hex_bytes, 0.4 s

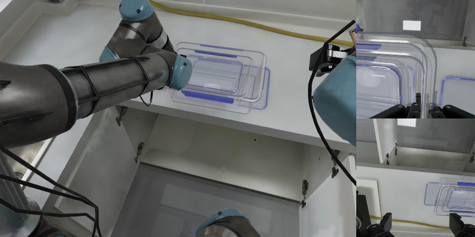R 270 395 348, 9 87 49, -98 0 19, 88. L -67 694 658, 21 95 21, -96 16 24, 6. Camera 813, -6 83 56, 100 7 0

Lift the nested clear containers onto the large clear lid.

8008008008008008000006407349867FB7F97E5FFD
